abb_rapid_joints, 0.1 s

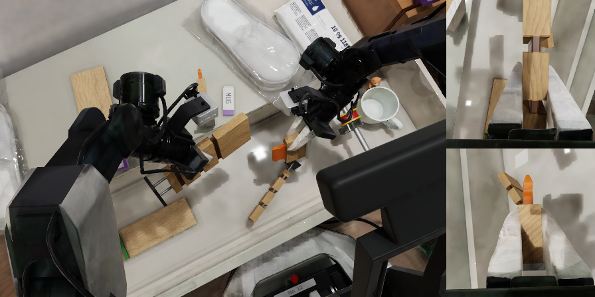R joints 20 126 -91 28 39 -63, 335 -78 25, -29 69 -67, 90 -5 -43, 18. L joints -22 111 -100 44 -20 50, 370 109 112, -20 -47 -86, -90 -26 36, 18. Camera 251 119 762, 17 -7 -98, -40 -92 0
T_ROB_R: MoveAbsJ [19.8,126.1,-90.9,27.6,38.5,-63.1], vmax, fine, tool0;
T_ROB_R: g_MoveTo 18.0;
T_ROB_L: MoveAbsJ [-22.2,110.6,-100.5,44.5,-19.9,50.2], vmax, fine, tool0;
T_ROB_L: g_MoveTo 18.0;

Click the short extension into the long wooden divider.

T_ROB_R: MoveAbsJ [21.3,128.5,-98.6,35.1,38.7,-65.2], vmax, fine, tool0;
T_ROB_R: g_MoveTo 0.0;
T_ROB_L: MoveAbsJ [-21.9,113.4,-98.0,43.9,-22.2,55.9], vmax, fine, tool0;
T_ROB_L: g_MoveTo 0.0;
